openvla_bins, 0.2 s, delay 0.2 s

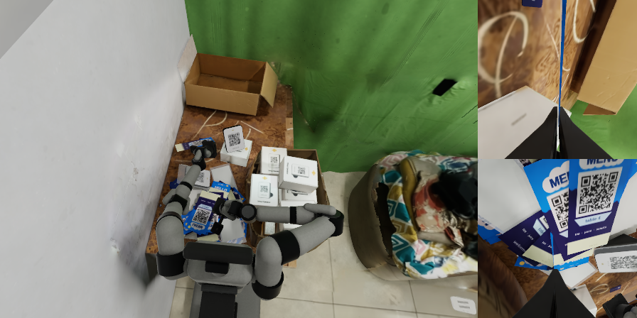R -73 237 1137, -20 28 94, -90 -44 -6, 0. L -145 -91 1447, 24 -45 86, -10 -89 -44, 1. Camera 1298, 2 -51 -86

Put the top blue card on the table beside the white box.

128 128 128 128 128 128 0 128 138 137 129 130 130 38
